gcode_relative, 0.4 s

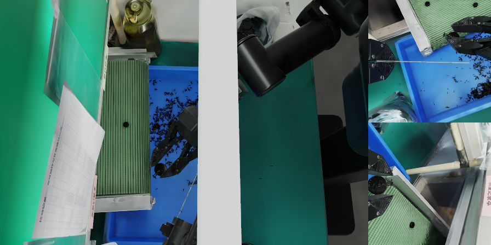R 406 93 251, 62 62 -49, 69 -72 -3, 31. L 368 239 336, 25 -7 -97, -88 39 -26, 1. Camera 345 203 1122, 0 -25 -97, -100 -2 0

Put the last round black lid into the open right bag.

T1 G91 G1 X-62.0 Y-61.8 Z4.1 A-4.9 B0.1 C0.3 S20.4
T2 G91 G1 X0.0 Y0.0 Z0.0 A0.0 B0.0 C0.0 S0.0
